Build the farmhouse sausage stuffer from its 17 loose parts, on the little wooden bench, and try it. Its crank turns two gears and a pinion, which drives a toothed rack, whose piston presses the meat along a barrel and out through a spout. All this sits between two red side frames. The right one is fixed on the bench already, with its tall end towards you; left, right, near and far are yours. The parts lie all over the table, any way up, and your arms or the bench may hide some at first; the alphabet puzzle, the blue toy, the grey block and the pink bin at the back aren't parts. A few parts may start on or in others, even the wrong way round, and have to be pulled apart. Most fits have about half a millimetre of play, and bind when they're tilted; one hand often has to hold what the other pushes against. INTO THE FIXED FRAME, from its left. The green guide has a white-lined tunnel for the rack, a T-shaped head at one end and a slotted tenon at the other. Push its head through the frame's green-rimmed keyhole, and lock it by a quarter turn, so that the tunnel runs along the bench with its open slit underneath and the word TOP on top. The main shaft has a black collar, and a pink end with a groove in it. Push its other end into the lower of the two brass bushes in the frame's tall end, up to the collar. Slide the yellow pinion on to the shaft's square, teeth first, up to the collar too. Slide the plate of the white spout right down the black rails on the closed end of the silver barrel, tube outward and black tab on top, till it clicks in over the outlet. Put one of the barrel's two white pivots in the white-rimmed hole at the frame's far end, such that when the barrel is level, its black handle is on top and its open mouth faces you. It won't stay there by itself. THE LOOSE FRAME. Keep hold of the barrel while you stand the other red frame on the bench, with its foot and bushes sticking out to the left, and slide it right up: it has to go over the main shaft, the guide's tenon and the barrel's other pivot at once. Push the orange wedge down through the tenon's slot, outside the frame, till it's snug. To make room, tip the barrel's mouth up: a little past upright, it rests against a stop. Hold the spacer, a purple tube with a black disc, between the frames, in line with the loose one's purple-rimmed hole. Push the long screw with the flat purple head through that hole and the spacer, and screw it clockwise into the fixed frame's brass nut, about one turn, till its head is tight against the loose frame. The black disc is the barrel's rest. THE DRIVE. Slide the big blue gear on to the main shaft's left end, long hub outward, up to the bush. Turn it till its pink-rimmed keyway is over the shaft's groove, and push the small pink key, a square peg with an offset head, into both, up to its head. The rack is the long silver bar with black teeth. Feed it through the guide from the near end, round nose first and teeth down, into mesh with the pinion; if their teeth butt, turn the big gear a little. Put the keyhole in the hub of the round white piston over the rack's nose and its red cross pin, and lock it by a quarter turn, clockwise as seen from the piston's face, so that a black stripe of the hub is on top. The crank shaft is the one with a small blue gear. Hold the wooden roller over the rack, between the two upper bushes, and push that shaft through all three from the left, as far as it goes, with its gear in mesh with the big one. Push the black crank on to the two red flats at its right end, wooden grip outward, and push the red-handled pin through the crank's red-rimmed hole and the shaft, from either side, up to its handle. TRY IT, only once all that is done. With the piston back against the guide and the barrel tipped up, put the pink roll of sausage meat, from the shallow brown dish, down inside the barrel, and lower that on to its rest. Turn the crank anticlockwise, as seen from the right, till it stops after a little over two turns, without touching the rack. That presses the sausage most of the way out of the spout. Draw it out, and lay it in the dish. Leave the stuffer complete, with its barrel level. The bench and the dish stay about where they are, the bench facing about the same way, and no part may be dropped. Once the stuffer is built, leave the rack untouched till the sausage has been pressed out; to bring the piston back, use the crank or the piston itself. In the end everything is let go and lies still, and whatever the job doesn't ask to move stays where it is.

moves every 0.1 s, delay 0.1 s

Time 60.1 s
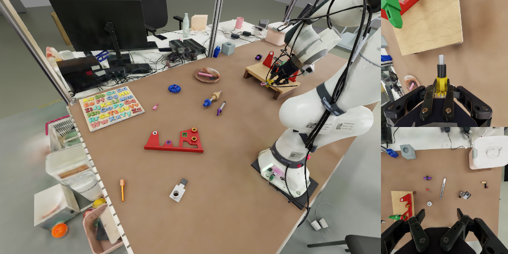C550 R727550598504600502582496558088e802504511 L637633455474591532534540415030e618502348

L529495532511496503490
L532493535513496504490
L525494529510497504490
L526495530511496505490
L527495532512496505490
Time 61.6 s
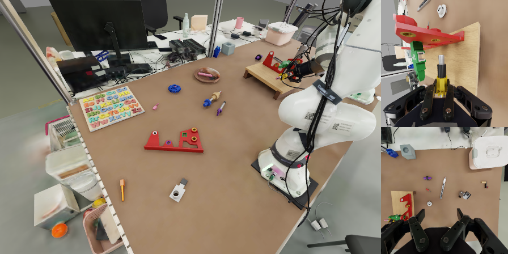C550 R727550598504600502582496558088e802504511 L667634478465574558536568436030e631512370

L505493513503498502490
L504492511502498502490
L504492511502499502490
L505492511502499502490
L506493511502499502490
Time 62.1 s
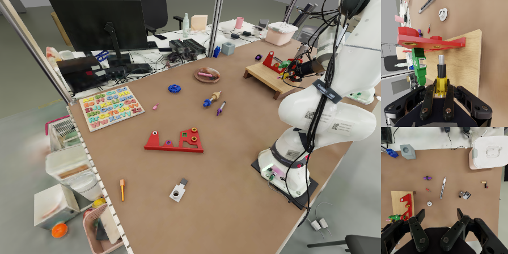C550 R727550598504600502582496558088e802504511 L670634481465573559536569437030e633513372

L503493509502498503490
L501493508501498503490
L499493506
L498493506
L497492505
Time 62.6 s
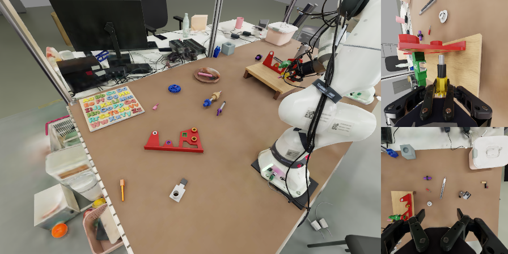C550 R727550598504600502582496558088e802504511 L672634482464572559535569437030e634514373

L497492504
L497492504
L497492504
L497492504
L497492504
L498494503
L498496502
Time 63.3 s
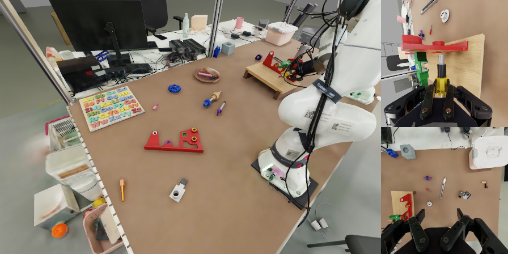C550 R727550598504600502582496558088e802504511 L672633483463571560535570438030e634514374

L498499500
L498500500
L498500499
L498500499
L498501499
L498501499
L498500500
L498500500
L498500500
L498501499
L498501499
L498501499
L498501499
L498501499
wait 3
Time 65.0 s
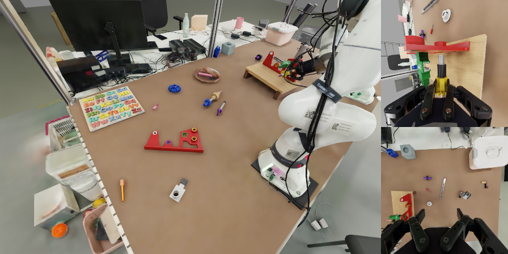C550 R727550598504600502582496558088e802504511 L672632483462571560535571439029e634514374

hold
hold
hold
hold
L502499501501501499490
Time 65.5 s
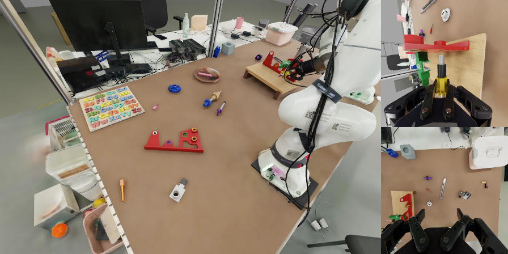C550 R727550598504600502582496558088e802504511 L672633483462571559535570438029e634514374

L504499503
L506499504
L508499505501501498490
L507499505
L505500504
L504501503
L503501503
L503501503
L503501503
L503501503
L503501503
L503502503
L503502502
